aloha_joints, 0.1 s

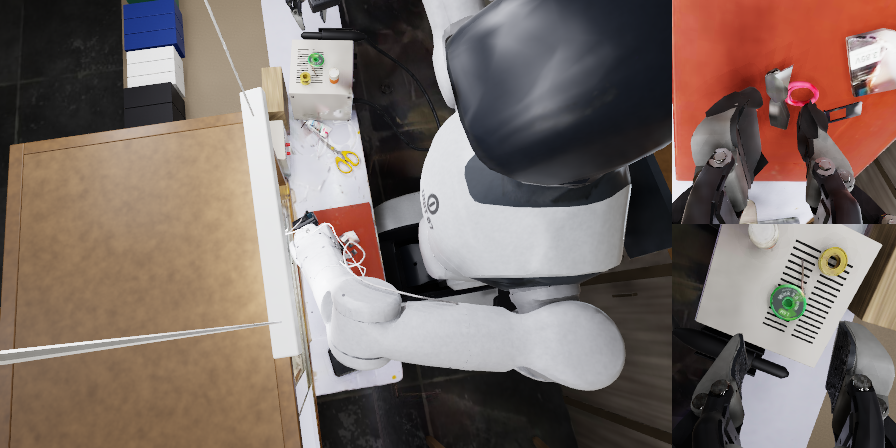R joints 72 -44 -129 -69 -91 -25 -78, 259 -588 298, -9 38 -92, 97 23 0, 57. L joints 169 104 -124 -75 -33 -7 -35, 301 -21 28, -16 -6 -99, -93 -32 17, 22. Camera 318 149 1094, -4 -24 -97, -99 16 0
[2.949, 1.809, -2.156, -1.314, -0.581, -0.114, -0.614, 0.18, 1.261, -0.761, -2.245, -1.205, -1.582, -0.442, -1.360, 0.47]

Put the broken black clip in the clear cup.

[2.978, 1.816, -2.144, -1.289, -0.571, -0.118, -0.606, 0.18, 1.261, -0.761, -2.245, -1.205, -1.582, -0.442, -1.360, 0.47]
